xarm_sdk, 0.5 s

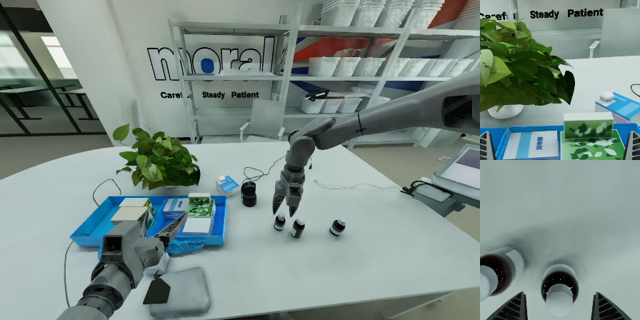R 452 -170 116, -1 0 -100, 17 99 0, 60. L 354 265 231, 95 1 -33, 0 -100 -3, 119. Base. Camera 49 24 657, 83 -1 -55, 0 -100 1
right.set_servo_cartesian([452.5, -169.8, 115.9, 180.0, -0.7, 170.1])
right.set_gripper_position(424)
left.set_servo_cartesian([354.3, 265.4, 231.4, -174.6, -70.9, -5.0])
left.set_gripper_position(843)
base.move(0.0, 0.0, 0.0)

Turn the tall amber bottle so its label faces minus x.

right.set_servo_cartesian([439.3, -210.4, 138.3, 180.3, -0.2, 128.8])
right.set_gripper_position(428)
left.set_servo_cartesian([354.1, 265.5, 231.6, -174.6, -71.0, -5.1])
